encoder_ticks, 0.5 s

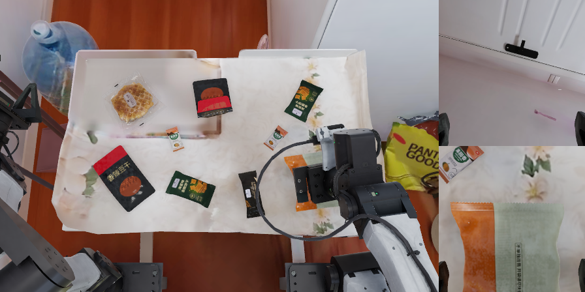R joints 8 52 30 -41 -1 -3, 211 -197 72, 43 8 -90, 19 -98 0, 97. L joints 43 85 34 40 50 -97, 363 388 198, 98 -13 -12, 15 24 96, 97. Camera 1 1 864, 32 1 -95, 0 -100 -1
2139,2642,2385,1576,2035,2013,97,2532,3009,2430,2508,2614,947,97

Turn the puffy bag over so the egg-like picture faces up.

2147,2726,2326,1705,2038,2025,98,2532,3009,2430,2508,2614,947,98
